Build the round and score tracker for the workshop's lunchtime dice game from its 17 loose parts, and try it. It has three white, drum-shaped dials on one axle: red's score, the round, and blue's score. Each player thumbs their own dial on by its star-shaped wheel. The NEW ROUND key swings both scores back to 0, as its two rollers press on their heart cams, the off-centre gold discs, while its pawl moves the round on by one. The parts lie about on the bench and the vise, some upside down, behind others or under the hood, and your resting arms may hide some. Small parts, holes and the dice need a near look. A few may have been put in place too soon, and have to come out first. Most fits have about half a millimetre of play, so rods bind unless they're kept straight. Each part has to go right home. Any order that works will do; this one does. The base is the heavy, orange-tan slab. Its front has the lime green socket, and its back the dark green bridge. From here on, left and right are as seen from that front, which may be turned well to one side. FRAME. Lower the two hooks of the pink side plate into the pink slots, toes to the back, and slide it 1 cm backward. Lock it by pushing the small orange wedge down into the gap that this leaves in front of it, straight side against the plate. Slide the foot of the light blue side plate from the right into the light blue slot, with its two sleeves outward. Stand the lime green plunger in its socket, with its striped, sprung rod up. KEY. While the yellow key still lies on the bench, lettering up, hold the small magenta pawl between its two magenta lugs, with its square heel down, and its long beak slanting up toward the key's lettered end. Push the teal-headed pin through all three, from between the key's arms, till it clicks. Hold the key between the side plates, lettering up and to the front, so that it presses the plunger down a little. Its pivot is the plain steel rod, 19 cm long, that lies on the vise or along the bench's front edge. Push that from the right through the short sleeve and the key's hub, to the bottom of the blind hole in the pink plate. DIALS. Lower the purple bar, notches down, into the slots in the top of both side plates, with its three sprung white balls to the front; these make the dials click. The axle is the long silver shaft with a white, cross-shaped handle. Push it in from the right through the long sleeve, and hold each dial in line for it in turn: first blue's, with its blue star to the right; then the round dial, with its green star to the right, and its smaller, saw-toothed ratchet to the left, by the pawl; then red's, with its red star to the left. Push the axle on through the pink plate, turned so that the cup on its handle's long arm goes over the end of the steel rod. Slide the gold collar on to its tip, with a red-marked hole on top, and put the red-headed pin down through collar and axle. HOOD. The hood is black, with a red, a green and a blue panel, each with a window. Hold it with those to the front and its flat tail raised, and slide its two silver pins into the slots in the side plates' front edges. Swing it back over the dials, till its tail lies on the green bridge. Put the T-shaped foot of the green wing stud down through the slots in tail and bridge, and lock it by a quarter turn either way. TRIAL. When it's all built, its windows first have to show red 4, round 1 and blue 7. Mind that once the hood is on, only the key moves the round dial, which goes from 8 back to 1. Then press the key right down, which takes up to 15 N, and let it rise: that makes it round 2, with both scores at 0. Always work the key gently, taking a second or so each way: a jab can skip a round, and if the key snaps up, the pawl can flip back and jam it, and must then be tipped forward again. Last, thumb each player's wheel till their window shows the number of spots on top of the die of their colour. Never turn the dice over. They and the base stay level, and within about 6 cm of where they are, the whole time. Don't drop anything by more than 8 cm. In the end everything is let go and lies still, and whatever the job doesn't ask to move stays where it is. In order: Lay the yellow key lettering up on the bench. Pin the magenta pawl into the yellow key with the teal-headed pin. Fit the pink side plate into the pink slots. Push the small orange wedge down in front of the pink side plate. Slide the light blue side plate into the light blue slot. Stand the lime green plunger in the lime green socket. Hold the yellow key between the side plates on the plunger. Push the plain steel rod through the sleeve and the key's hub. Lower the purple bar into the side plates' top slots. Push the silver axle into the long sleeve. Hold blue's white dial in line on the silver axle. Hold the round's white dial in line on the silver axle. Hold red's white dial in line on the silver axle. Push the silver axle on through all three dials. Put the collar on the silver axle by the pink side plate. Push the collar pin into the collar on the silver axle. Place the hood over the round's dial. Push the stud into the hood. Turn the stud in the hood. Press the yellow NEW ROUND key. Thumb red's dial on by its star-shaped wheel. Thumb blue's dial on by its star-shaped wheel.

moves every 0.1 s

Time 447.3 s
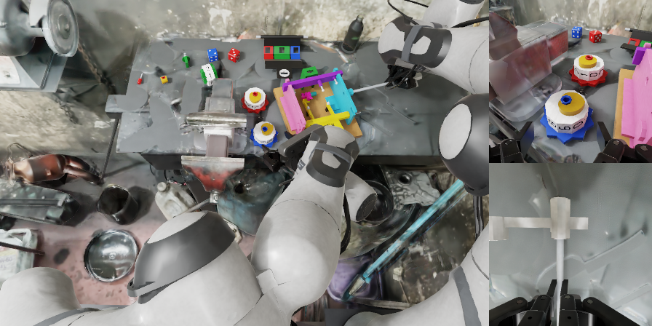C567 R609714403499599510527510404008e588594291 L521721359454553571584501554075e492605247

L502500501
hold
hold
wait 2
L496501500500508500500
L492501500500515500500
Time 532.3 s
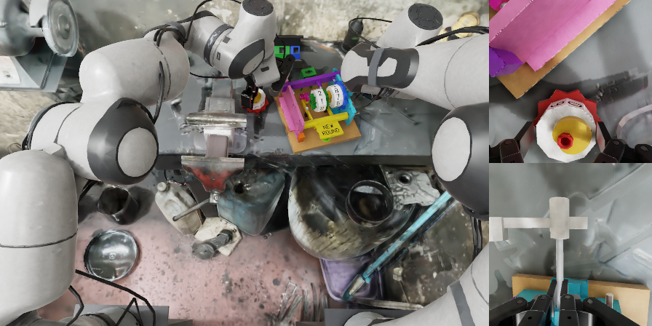C567 R584714396498598519526519405008e580585284 L509730397502600499457500410075e443619305

L500499498
L500499498
hold
L500498499500500500460
L500498499500500500460
L499498499500500500460
L500498499500500500460
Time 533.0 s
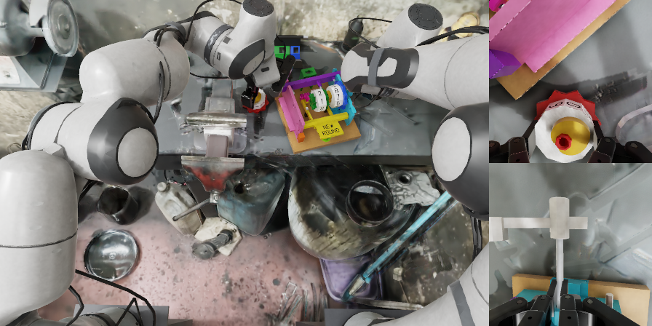C567 R584714396498598519526519405008e580585284 L509730396501600499457500410063e443619305

L499498500500500500460
L499499500500500500460
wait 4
L499496501
L499492501
L500477500
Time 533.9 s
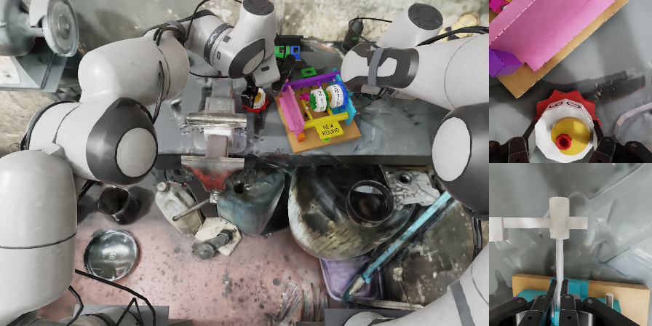C567 R584714396498598519526519405008e580585284 L509728396501600499457500410063e443617305

L500463500
L501452499
L502446497
L503461496
L504478494498500497490
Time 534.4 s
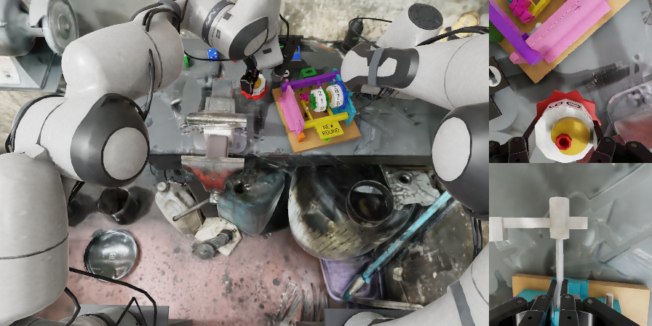C567 R584714396498598519526519405008e580585284 L508712398499600501457501410063e442611302

L504494494497500497490
L505503494497500496490
L505505495497500496490
L506503496497500496490
L506501498498500497490
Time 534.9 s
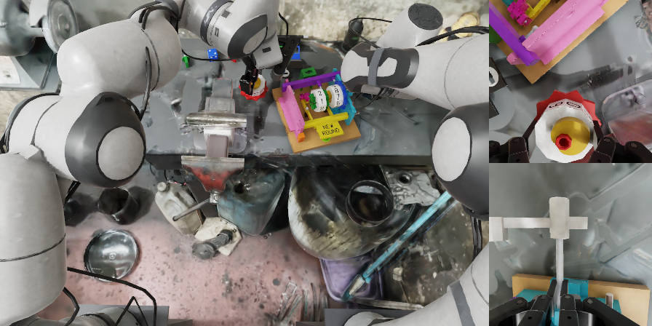C567 R584714396498598519526519405008e580585284 L508712396500600499458499409063e441609302

L506501501
L504501501
L503501502
L502502503
L501502503
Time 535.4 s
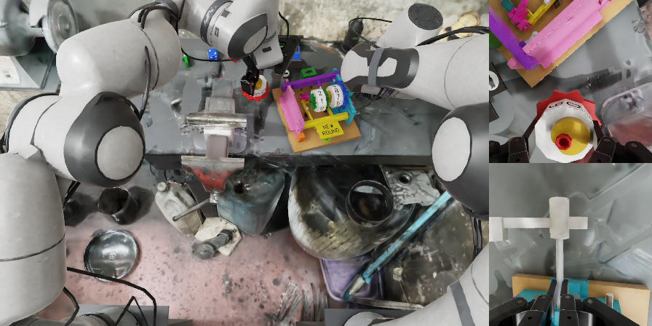C567 R584714396498598519526519405008e580585284 L509712396501600498457499410063e441609302

L501501503
L501501503
L501500503
L501500502
hold
